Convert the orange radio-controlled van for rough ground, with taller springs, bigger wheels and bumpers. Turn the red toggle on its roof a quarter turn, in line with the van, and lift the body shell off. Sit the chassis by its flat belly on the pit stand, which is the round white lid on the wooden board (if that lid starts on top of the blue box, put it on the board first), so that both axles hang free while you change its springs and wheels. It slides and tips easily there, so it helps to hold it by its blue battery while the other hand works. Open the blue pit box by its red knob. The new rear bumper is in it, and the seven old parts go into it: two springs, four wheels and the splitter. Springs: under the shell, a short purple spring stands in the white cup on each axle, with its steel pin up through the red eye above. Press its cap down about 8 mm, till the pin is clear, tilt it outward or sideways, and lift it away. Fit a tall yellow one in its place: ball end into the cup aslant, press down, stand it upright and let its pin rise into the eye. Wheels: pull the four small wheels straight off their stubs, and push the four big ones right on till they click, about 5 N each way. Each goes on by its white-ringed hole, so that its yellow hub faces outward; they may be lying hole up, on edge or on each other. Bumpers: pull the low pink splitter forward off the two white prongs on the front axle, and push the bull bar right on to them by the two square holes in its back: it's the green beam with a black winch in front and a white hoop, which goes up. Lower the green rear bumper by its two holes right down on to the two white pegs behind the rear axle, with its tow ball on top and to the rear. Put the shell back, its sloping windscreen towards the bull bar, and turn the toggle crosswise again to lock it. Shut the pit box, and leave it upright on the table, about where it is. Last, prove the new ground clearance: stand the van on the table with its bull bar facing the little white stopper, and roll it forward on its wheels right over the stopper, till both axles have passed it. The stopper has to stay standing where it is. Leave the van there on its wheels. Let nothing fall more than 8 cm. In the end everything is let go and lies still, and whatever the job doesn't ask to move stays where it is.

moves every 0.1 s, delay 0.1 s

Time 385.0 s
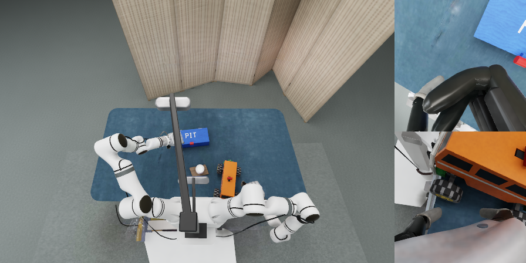C561 R570800308451587506482483597061e614712274 L460773374483598492586519548051e419662325

R501509498498503502500
R498507500
R495507501
R494508501
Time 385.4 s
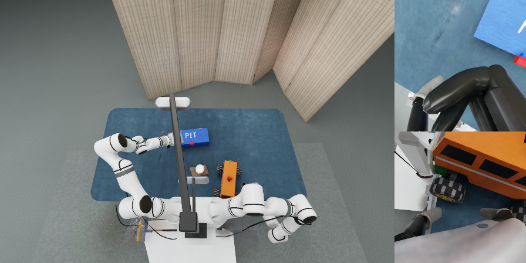C561 R569805307448585506487485598061e612716272 L460773374483598492586519548051e419662325

R496508500
R496507500500501501500
R496507500
R496506501
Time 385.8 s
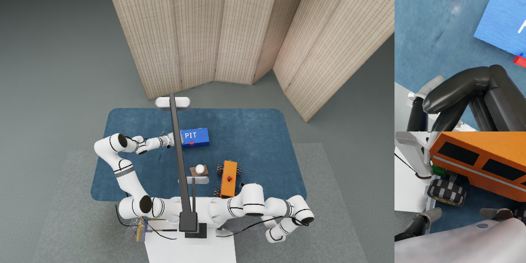C561 R568808308448585506488485598061e611718272 L460773374483598492586519548051e419662325

R498504501
R499502500
hold
hold
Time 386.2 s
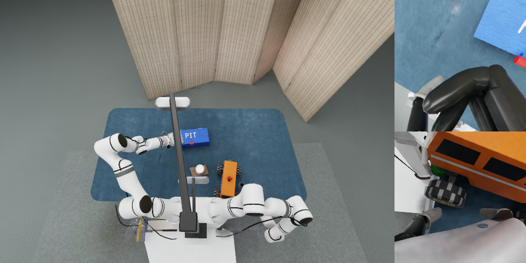C561 R567809308448585506488485598060e610720272 L460773374483598492586519548051e419662325

hold
R497500501
R495500501
R494500501
R494500501
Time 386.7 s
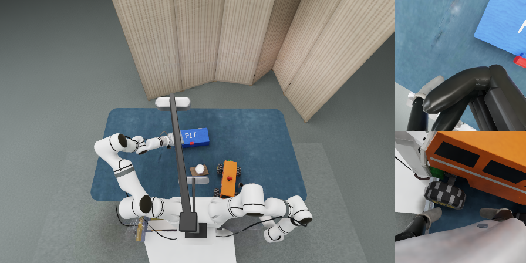C561 R566809308448585506488485598060e610720272 L460773374483598492586519548051e419662325

R493500501
R493500501
R496500501
R497500501
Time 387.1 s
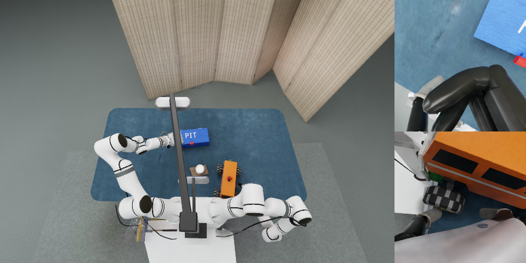C561 R564809308448585507488485598060e610721272 L460773374483598492586519548051e419662325

R498500500
R498500500
R498500500
R498500500
R498500500
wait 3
R510499499
R520498497
R531482502
